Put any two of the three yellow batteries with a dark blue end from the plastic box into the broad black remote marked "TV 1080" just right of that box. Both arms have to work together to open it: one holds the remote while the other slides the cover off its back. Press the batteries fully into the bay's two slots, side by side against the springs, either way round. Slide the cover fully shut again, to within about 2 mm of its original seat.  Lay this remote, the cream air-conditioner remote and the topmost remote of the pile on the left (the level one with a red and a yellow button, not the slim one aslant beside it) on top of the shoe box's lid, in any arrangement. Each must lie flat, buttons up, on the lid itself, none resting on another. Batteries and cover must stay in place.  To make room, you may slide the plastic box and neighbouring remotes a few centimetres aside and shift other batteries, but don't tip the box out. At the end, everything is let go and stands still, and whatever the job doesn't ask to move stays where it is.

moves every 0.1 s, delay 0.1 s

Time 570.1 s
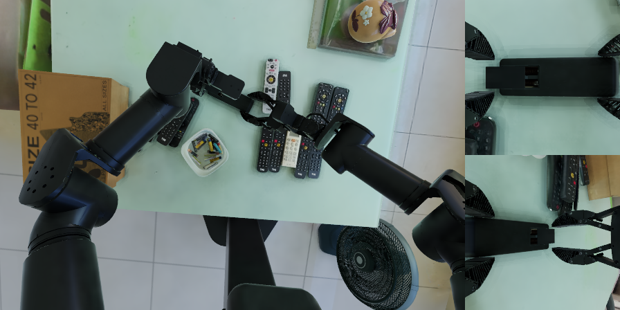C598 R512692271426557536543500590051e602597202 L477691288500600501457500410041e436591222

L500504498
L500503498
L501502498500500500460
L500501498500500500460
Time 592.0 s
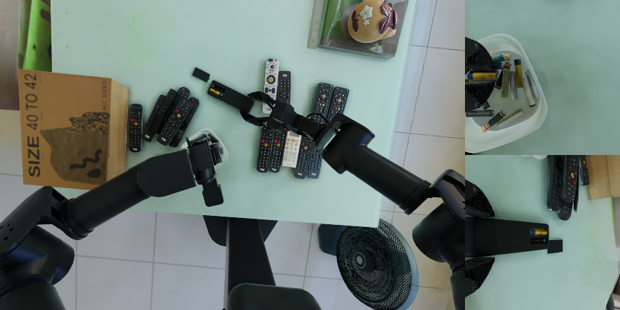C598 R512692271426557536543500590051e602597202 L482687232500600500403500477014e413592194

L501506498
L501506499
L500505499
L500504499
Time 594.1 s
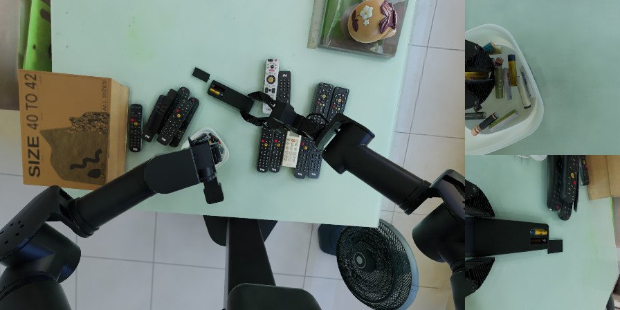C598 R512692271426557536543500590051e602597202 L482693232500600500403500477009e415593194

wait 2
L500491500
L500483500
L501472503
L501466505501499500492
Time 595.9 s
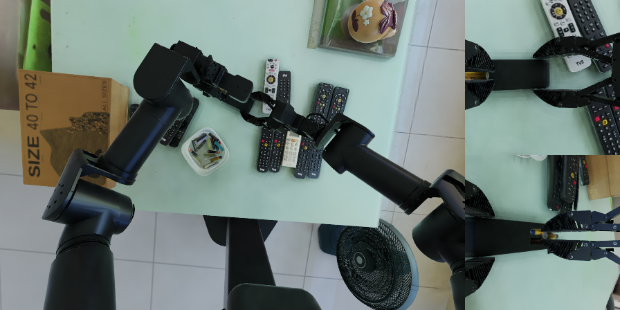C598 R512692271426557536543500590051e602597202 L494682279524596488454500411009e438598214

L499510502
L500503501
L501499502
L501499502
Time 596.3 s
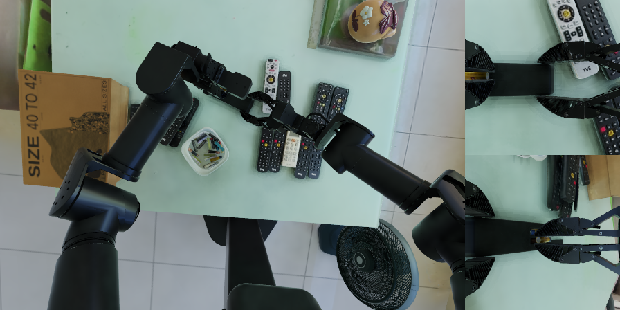C598 R512692271426557536543500590051e602597202 L494686281525596488457500410009e441598215

L500499502
L500499502
L500499502
L500499502
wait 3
L501503500499500498492
L501506500498500496492
L500507500497500495492
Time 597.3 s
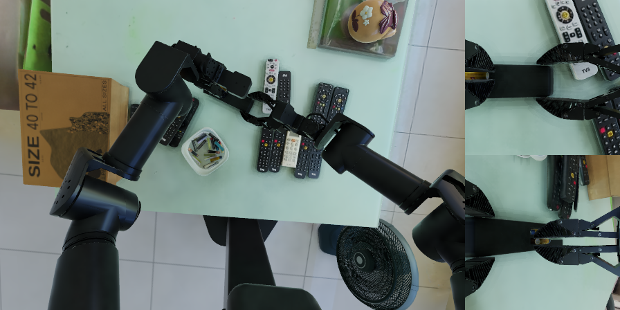C598 R512692271426557536543500590051e602597202 L495687281527596488457501410009e442598216

L499506501498500497492
L499505501
L500503500
hold
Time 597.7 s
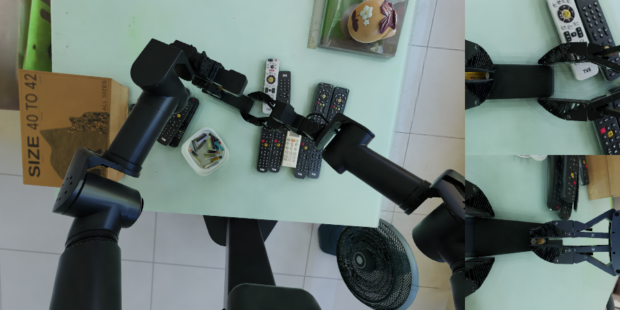C598 R512692271426557536543500590051e602597202 L494689281530594486457500410009e443597217

L500500500499500499514
L501500500499500499510
L500500500500500500507
hold
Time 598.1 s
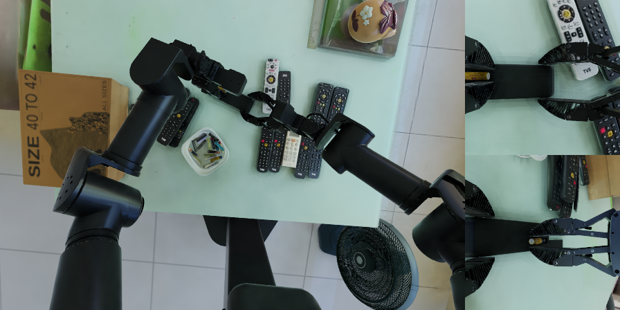C598 R512692271426557536543500590051e602597202 L495689281531594485457500410017e443597218

hold
L499501499
L499501499
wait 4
L504500498501500503500
L509500495503500506500
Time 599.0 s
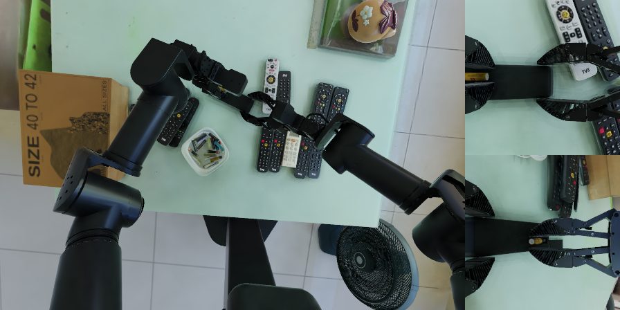C598 R512692271426557536543500590051e602597202 L495689281530594486457500410017e444597217

L515498493503501506500
L516498492503501505500
L511498496502500503500
L506498497
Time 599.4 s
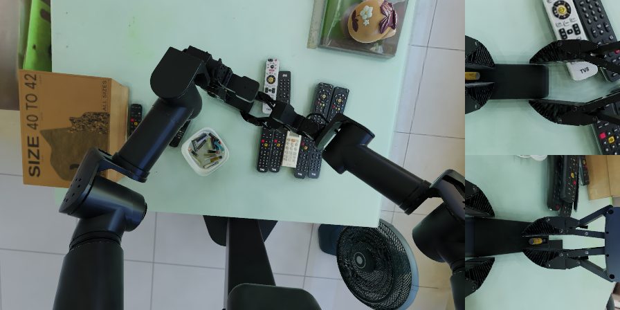C598 R512692271426557536543500590051e602597202 L498689280522597490457500410017e444599215

L503498500500500499483
L502499500500500499483
L501499501500500499489
hold
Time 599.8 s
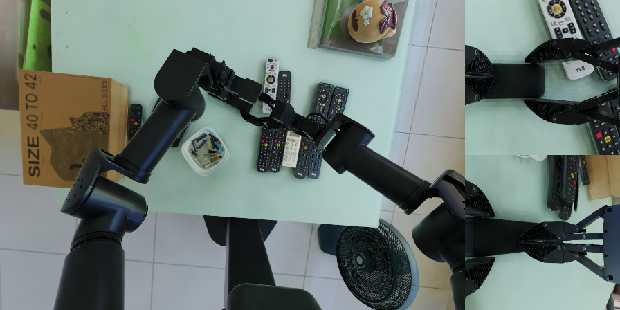C598 R512692271426557536543500590051e602597202 L499689279522597490457500410000e444600215

hold
hold
L498499502
L495499503
L493499504
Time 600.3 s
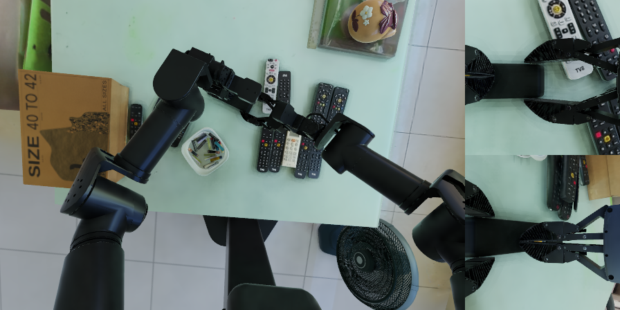C598 R512692271426557536543500590051e602597202 L499689279522597490457500410000e444600215

L493499505
L493499505
L493499505
L494501504
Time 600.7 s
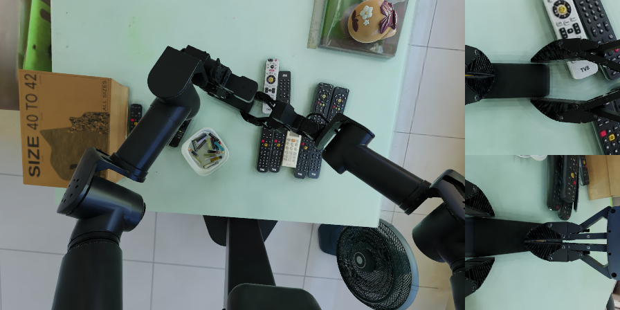C598 R512692271426557536543500590051e602597202 L497689280523597489457500410000e443599215

L495503504
L496504503
L496504503
L501501500
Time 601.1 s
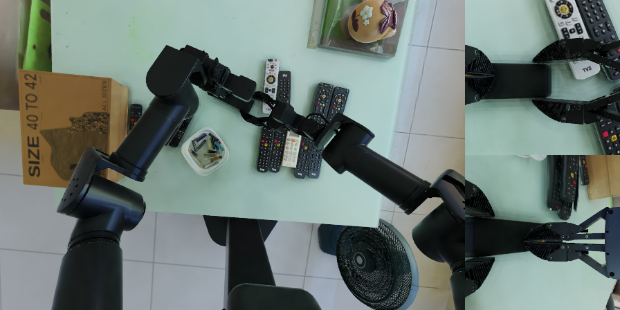C598 R512692271426557536543500590051e602597202 L496689280523597489457500410000e444599216

L506499498
L505495498
L502494498
L496496501
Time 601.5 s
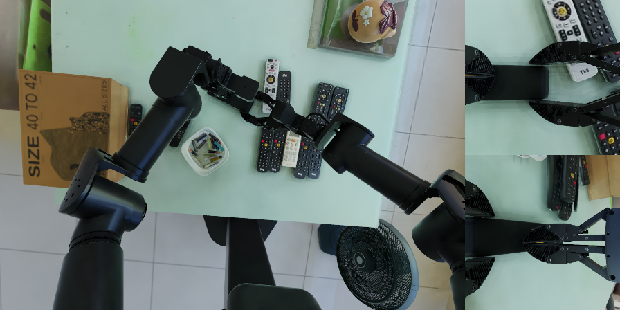C598 R512692271426557536543500590051e602597202 L498689280522597490457500410000e444599215

L490499502
L490500502
L493500502
L498502501
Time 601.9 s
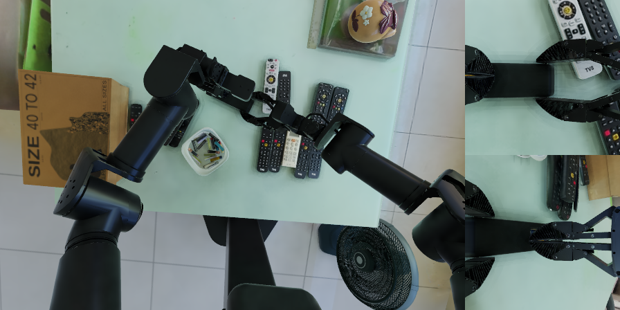C598 R512692271426557536543500590051e602597202 L495688281522597490457500410000e442599215

L500504501
L501505501
L502504500
L502505500
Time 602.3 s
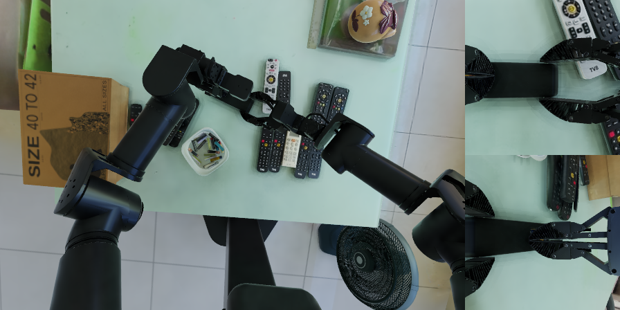C598 R512692271426557536543500590051e602597202 L494689281522597490458500409000e443599215

L501505500
L501503500
L501503499
L500503499
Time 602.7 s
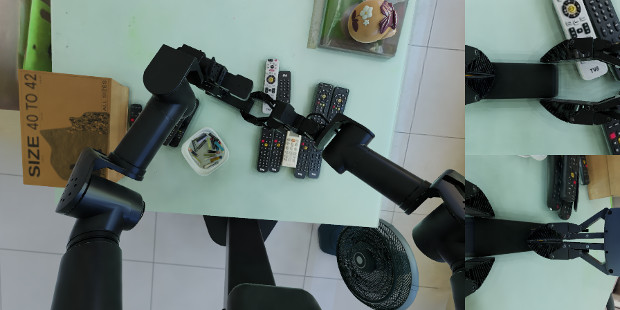C598 R512692271426557536544500590051e602597202 L494690281523597490457501410000e443599216

L500503498
L500502498
L500502498
L500503498
L500503498
L500492499
L499481499
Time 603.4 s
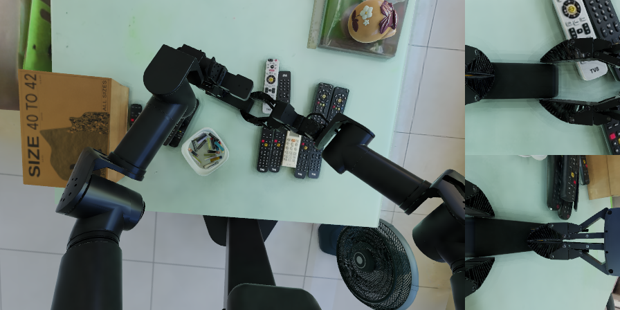C598 R512692271426557536543500590051e602597202 L494690281522597490458500409000e443598216

L485482510503501506540
L471489520505500510540
L461496527506500513537
L457499530507500514518
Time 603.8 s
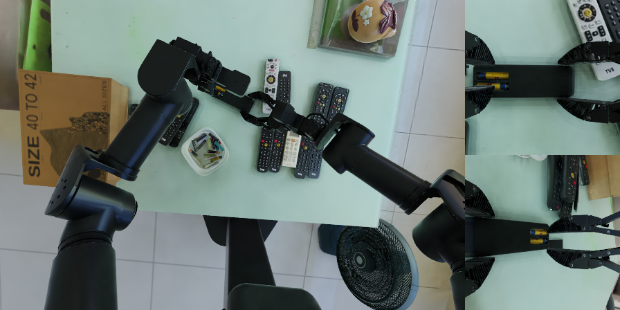C598 R512692271426557536543500590051e602597202 L486685286513599494457500410031e440597217

L456501529507500514507
L457502528506500513500
L472508519504500509500
L486513510502500505500
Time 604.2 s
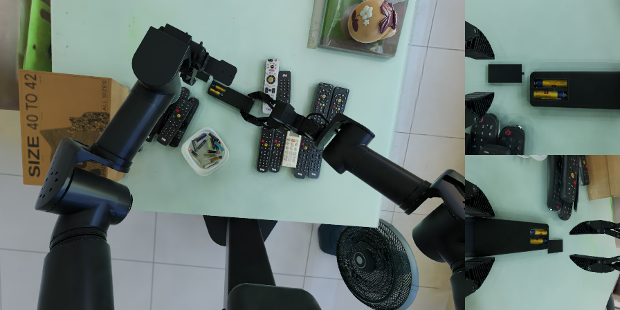C598 R512692271426557536543500590051e602597202 L471686296496600502458500409043e440594220

L499510502
L499503501
hold
hold
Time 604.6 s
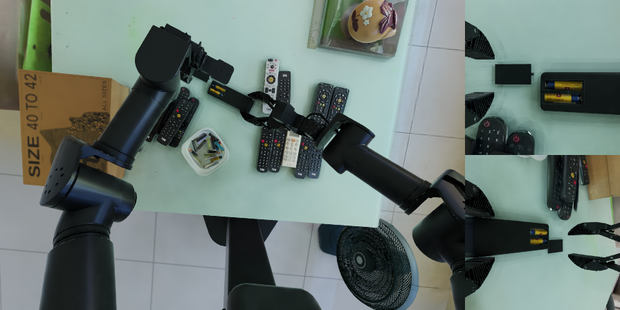C598 R512692271426557536543500590051e602597202 L467689298492600503458500409043e442593222

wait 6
L502504500
L502508500
L502508499
L500507500
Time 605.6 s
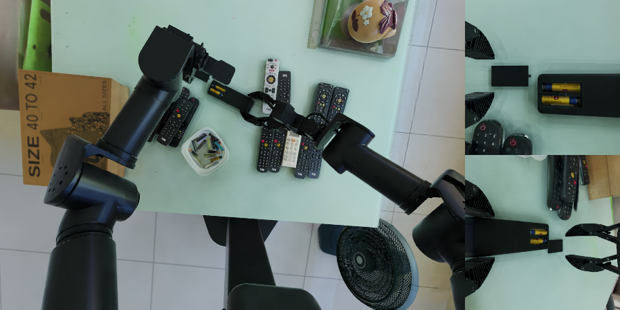C598 R512692271426557536543500590051e602597202 L468691298492600504457500410043e444593223

L501507500
L501507500
L500506500
L500506500
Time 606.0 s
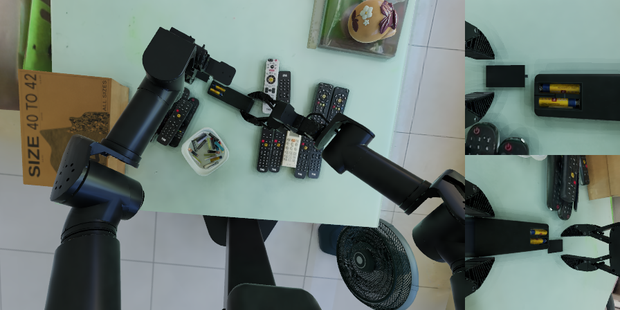C598 R512692271426557536543500590051e602597202 L468694298492600504457500410043e446593223

L499504500
L500501499
L500499500500500500460
L500500500500500500460
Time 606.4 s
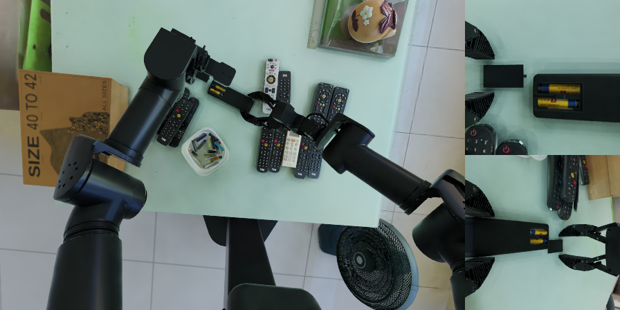C598 R512692271426557536543500590051e602597202 L468695298492600504457500410038e447593224

L499500499500500500467
L499500500500500500473
L499500500500500500473
L499501499500500500473
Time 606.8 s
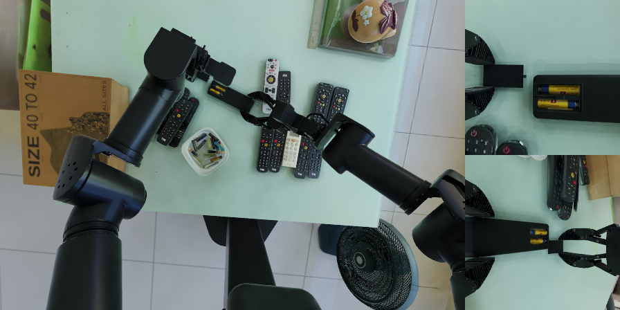C598 R512692271426557536543500590051e602597202 L468695299492600504457500410029e447593224

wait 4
L500491500
L500482500
L509481492500500498490
L517485482499500496490
L523494473497500494490
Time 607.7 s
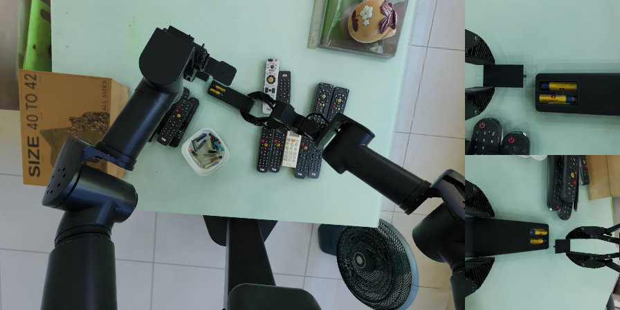C598 R512692271426557536543500590051e602597202 L470689296493600504457500410029e442594221

L523498473497499494490
L516504481498500496490
L509508489
L503506496
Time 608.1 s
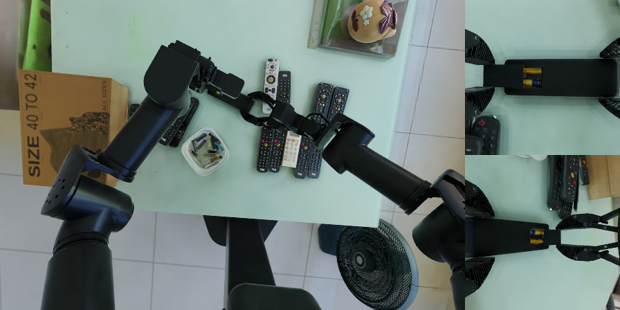C598 R512692271426557536543500590051e602597202 L477689288499600501457501409029e439597216

L502503497
hold
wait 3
L501502499499499499490
L502504499
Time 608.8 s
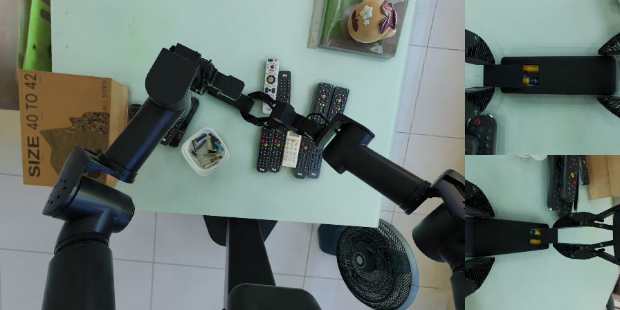C598 R512692271426557536543500590051e602597202 L477690287500600501458500409029e439597215

L500503500
L500502500
hold
L500501501
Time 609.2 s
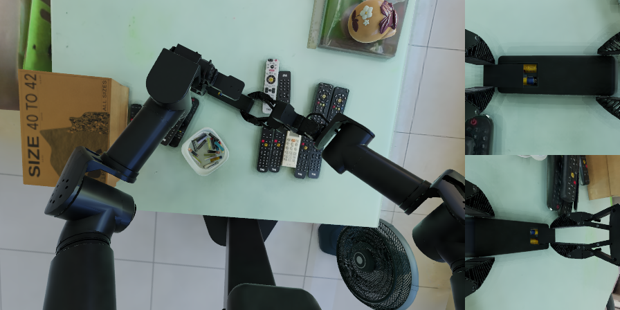C598 R512692271426557536543500590051e602597202 L477691287500600500458500409029e440598215

L500502501
L500502501
hold
L501500501
hold
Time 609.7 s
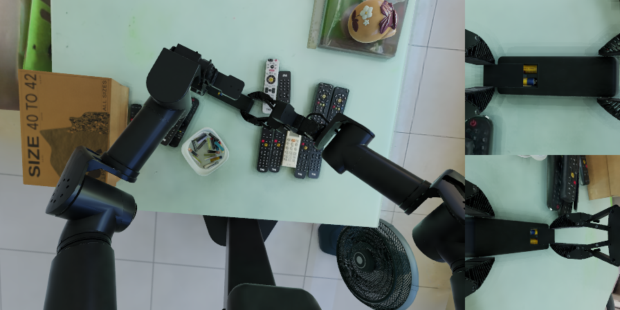C598 R512692271426557536543500590051e602597202 L477692287500600500458500409028e440598216

hold
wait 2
L500500500500500500514
L500500500500500500513
L500500500500500500511
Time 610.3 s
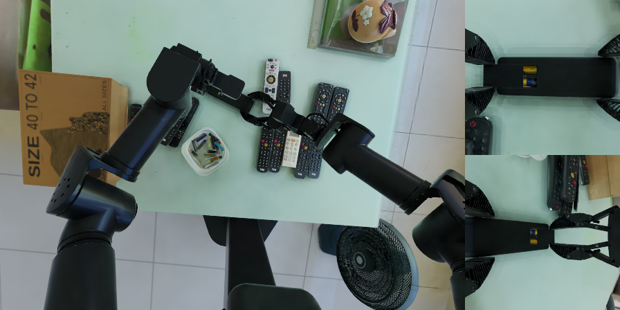C598 R512692271426557536543500590051e602597202 L478692287500600500458500409032e440597216

hold
hold
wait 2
L494500503502500504500
L489500506504501508500
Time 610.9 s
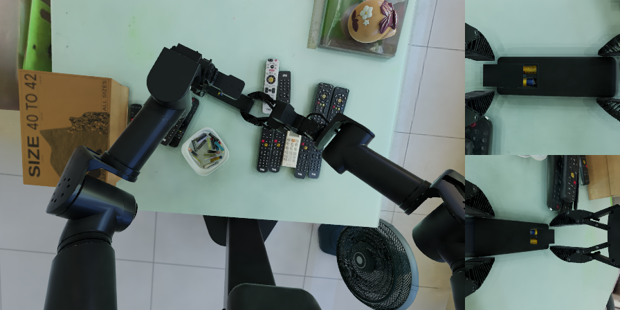C598 R512692271426557536543500590051e602597202 L477692287499600500458500409039e440597216

L489499506504502509500
L490498506504502508500
L494498504502501505500
L499499501
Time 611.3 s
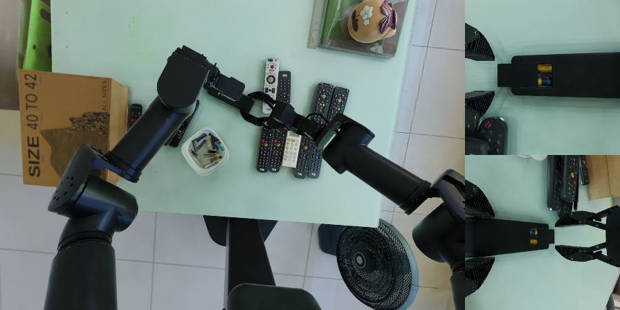C598 R512692271426557536543500590051e602597202 L473692290488599505457500410039e441597216

L500499501500500500470
L499500500500500500470
L499500500500500500476
L499500500500500500491
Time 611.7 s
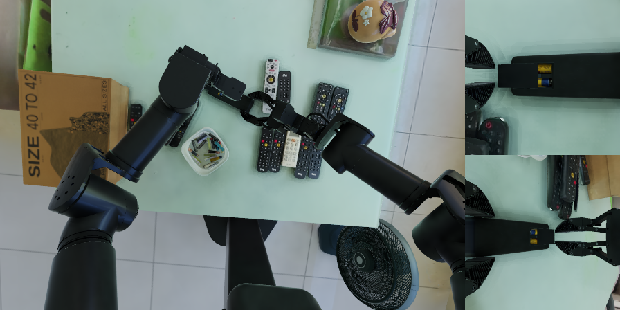C598 R512692271426557536543500590051e602597202 L473691290488599506457500410018e441597216

hold
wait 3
L502500499
L505500497
L508500496
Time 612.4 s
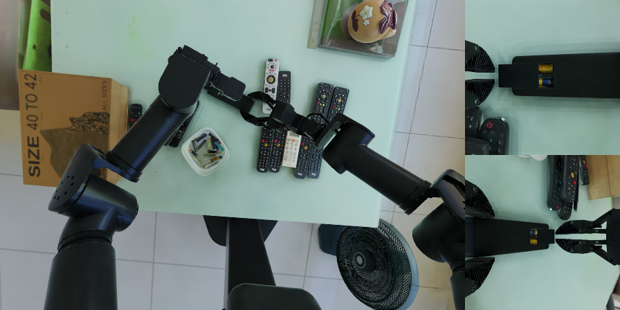C598 R512692271426557536543500590051e602597202 L473691290488599506457500410008e441597216

L510500495
L510501495
L509501495
L509501494
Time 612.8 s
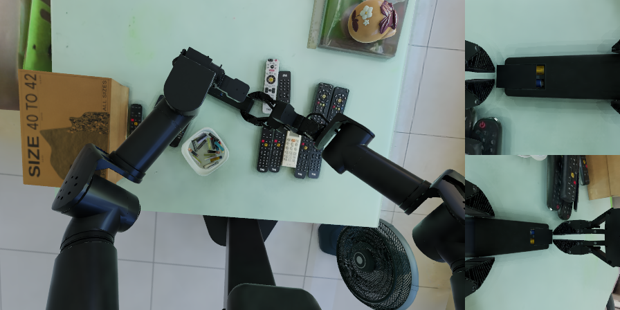C598 R512692271426557536543500590051e602597202 L476691289488599506457500410008e442598216

L510501494
L510501494
L510501494
L501500499
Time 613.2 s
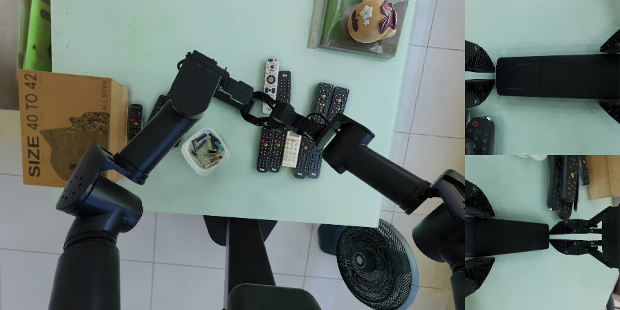C598 R512692271426557536543500590051e602597202 L478691287487599506457500410008e443599215

L497499501
L495499502
L492492504500500500540
L491484506501500500540
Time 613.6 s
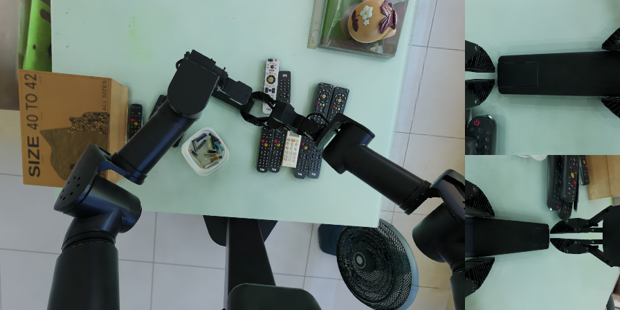C598 R512692271426557536543500590051e602597202 L476691287488599505457499410012e442598215

L495487505501500500540
L500495502500500500525
L502499500500500500514
L502499500500500500506
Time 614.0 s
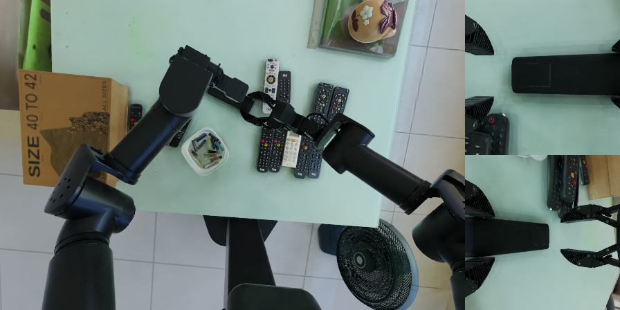C598 R512692271426557536543500590051e602597202 L474687289487599506457500410054e439597215

hold
hold
hold
hold
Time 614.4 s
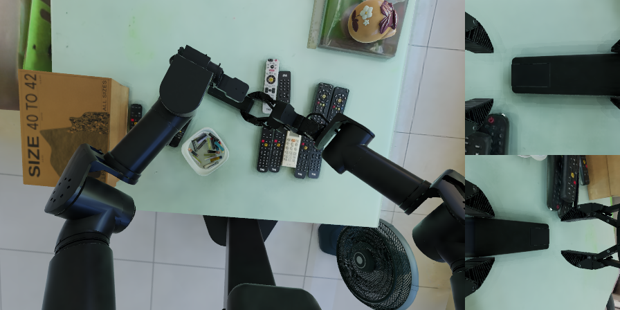C598 R512692271426557536543500590051e602597202 L474687289487599506457500410059e439597215

hold
hold
L496490498504499496513
L492479494508498492513
R500489500 L483464487513496487510
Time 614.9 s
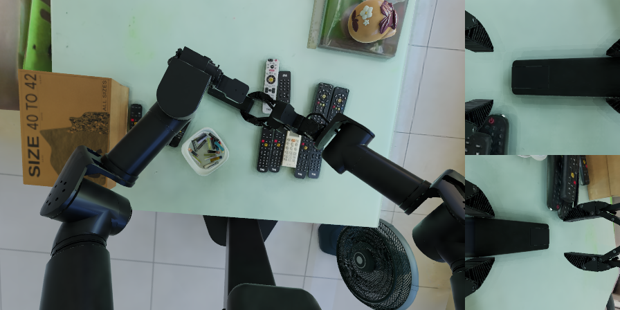C598 R512692271426557536543500590051e603597202 L474684289491599510457505410065e435597212

R500478500 L481452483518496483500
R499462501494501502490 L480446479520496481500
R498453501488503504490 L483446476521496480500
R496449503481504506490 L492451472521495480500
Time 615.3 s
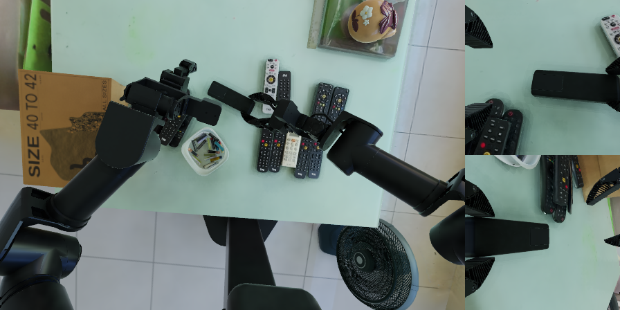C598 R512684269427560532545508589051e609593203 L468664284514592537468539414072e412591192

R495452503476505508490 L498457468520495481500
R496454504475506508490 L509464463519496480500
R497456504475506507490 L513468462519496480500
R497457503474506507490 L519473459519496480500
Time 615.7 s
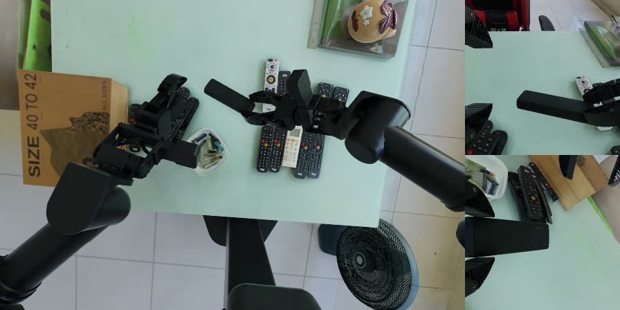C598 R511667267423561515549543575051e614585208 L470645274535567565491572431072e398577169

R497458504474506507490e494491513 L522476459519495480500
R498459505474506507490e490493513 L524477459519495480500
R496458505474507508490 L525477461519495480500
R497460505474507507490 L526483472516496482500
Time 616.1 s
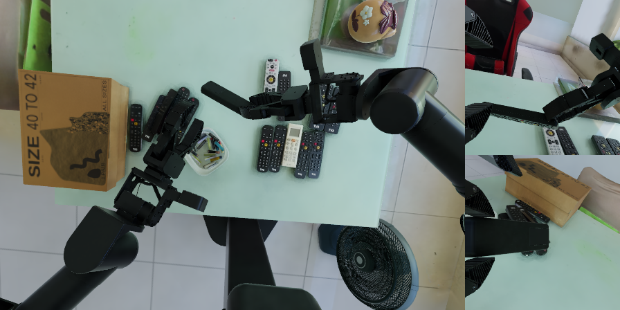C598 R509652265418557497549573547051e612581214 L480631260545531584519589458072e401575149

R498461504473507507490 L526488483513497485500
R498461504473507507490 L520494503508498492500
R499462504473507506490 L514502515502499497500
R499463503474507506490 L505501514
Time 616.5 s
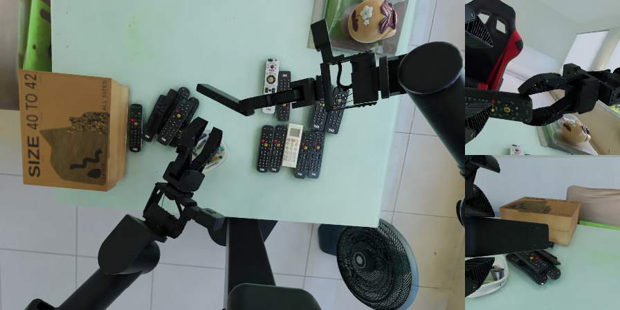C598 R508636264412545484544590509051e606578219 L489627256545510589535590473072e409582142

R499465503475507506490 L501500505
R500477501481505504490 L499502500
R500486501487503503490 L499502500
R500494500493501501490 L500502500
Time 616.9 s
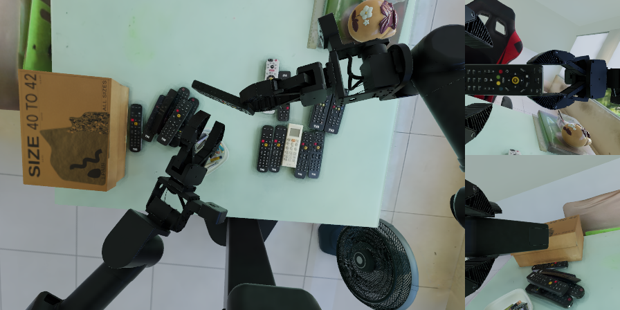C598 R507624264407532479536590477051e602576222 L490627258545508589536590474072e410585144

L500502500
L499501500
R500497502 L499501500
R500497501
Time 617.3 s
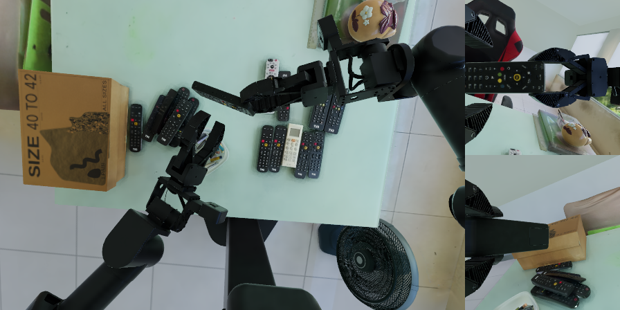C598 R507623264407531478536589473051e601576223 L490627258544509589536590473072e410585144

R499498501
hold
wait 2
L504500508
L507501515
